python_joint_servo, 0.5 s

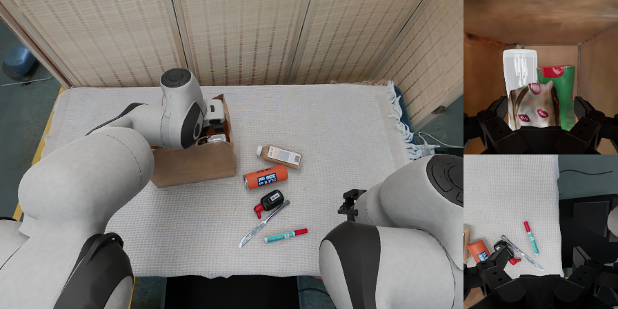R joints -1 -41 -1 -153 -1 112 46, 329 -265 317, -1 0 -100, -100 4 1, 85. L joints -15 28 2 -106 -9 136 28, 636 86 129, 3 -10 -100, -98 -18 -1, 85. Camera 224 -29 908, 43 3 -90, 5 -100 -1
right.servo_j([-0.019, -0.712, -0.018, -2.665, -0.012, 1.949, 0.796])
right.gripper.move(0.085)
left.servo_j([-0.268, 0.495, 0.043, -1.844, -0.153, 2.380, 0.482])
left.gripper.move(0.085)

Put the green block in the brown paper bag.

left.servo_j([-0.274, 0.499, 0.047, -1.836, -0.142, 2.366, 0.460])
